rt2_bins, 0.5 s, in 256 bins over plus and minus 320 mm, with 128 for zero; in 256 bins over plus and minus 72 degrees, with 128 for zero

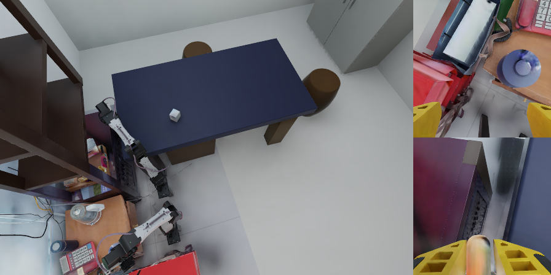R 201 -595 279, 23 -51 -83, -96 -27 -10, 21. L 232 258 319, 46 22 -86, 43 -90 0, 70. Camera -202 286 1568, -12 -40 -91, -96 29 0

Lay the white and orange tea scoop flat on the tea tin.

0 74 132 143 129 138 101 208 128 128 128 128 128 128 62
